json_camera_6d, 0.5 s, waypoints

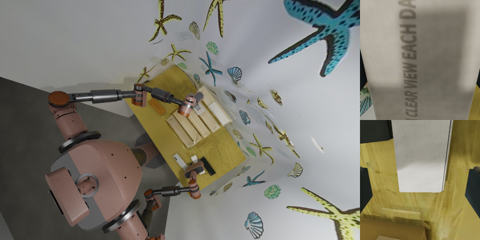R 120 336 1138, 15 -15 98, -84 50 20, 65. L 102 -114 987, 18 -4 98, -78 61 16, 70. Camera 1243, 0 -10 -100
{"right": {"position": [0.120, 0.336, 1.138], "rotation": [0.520, 0.853, 0.046, -0.841, 0.502, 0.204], "gripper": 0.065}, "left": {"position": [0.102, -0.114, 0.987], "rotation": [0.606, 0.791, -0.080, -0.775, 0.610, 0.164], "gripper": 0.070}}

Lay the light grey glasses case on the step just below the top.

{"right": {"position": [0.119, 0.332, 1.170], "rotation": [0.516, 0.855, 0.054, -0.843, 0.497, 0.205], "gripper": 0.065}, "left": {"position": [0.099, -0.113, 1.001], "rotation": [0.598, 0.797, -0.078, -0.783, 0.603, 0.153], "gripper": 0.033}}
